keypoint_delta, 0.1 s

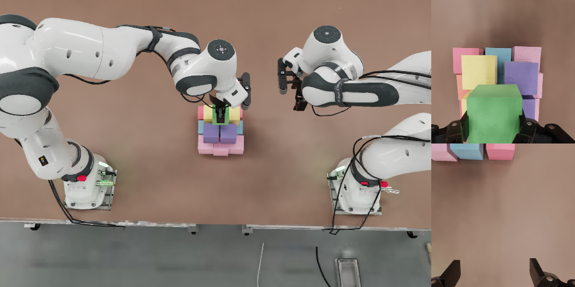R 292 979 552, 0 100 0, 0 0 100, 85. L 9 967 486, 0 100 -1, -1 -1 -100, 55. Camera 1156, -1 94 35, 100 1 0

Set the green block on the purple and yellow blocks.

R500500500500500495501500504 L503508499499500515500499485
